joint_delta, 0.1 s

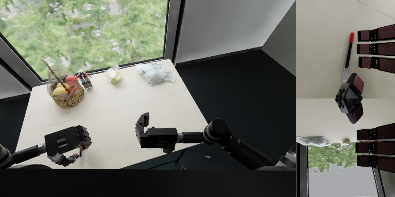R joints 130 -78 -148 -77 -49 -43 12, 442 16 161, 15 60 -79, 43 68 60, 33, tips -23 93 160, -34 124 153, -39 144 129, -37 165 104. L joints 78 35 124 90 35 40 107, 334 393 57, -44 -71 -55, -89 25 39, 32, tips -20 -100 155, -28 -130 147, -37 -150 124, -38 -169 98. Torso joints 27. Base. Camera 113 3 863, 59 2 -81, 1 -100 -1

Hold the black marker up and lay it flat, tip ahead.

R507492476503459492433499t500500500i500500500m500500500r500500500 L477527486392448667590499t500500500i501499501r500500500 B500500500
